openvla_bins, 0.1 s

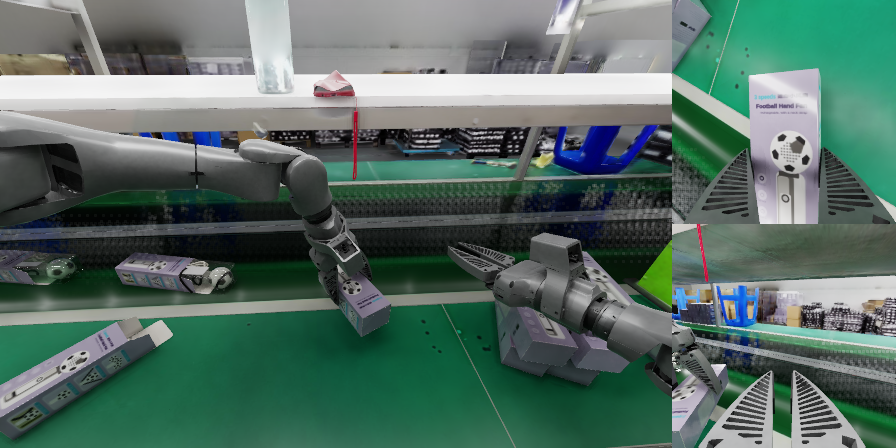R 268 58 593, -44 -29 85, 89 -25 38, 23. L 39 156 661, 30 72 62, -81 53 -23, 90. Base. Camera 577, 0 -85 -52

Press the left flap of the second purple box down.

140 126 128 129 133 131 50 137 132 124 128 134 132 166 128 128 128
